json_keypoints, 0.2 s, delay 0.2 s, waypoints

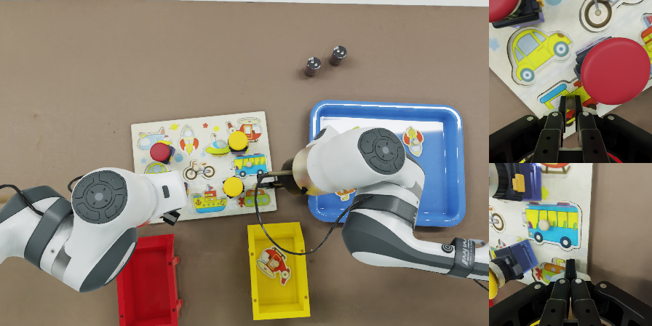R 496 -65 19, -5 42 -91, 10 -90 -43, 1. L 451 173 20, 0 0 -100, -51 -86 0, 12. Camera 423 -11 867, 14 0 -99, 0 -100 1
{"right": {"points": [502.2, -116.1, 127.6, 495.2, -56.1, 23.3, 497.3, -74.8, 14.5]}, "left": {"points": [450.8, 172.2, 140.1, 442.9, 158.7, 20.1, 459.2, 186.4, 20.2]}}

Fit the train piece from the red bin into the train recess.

{"right": {"points": [501.9, -113.4, 112.3, 495.3, -54.9, 7.2, 497.4, -73.3, -1.2]}, "left": {"points": [453.5, 173.0, 140.2, 440.6, 151.6, 20.4, 465.2, 192.8, 20.0]}}
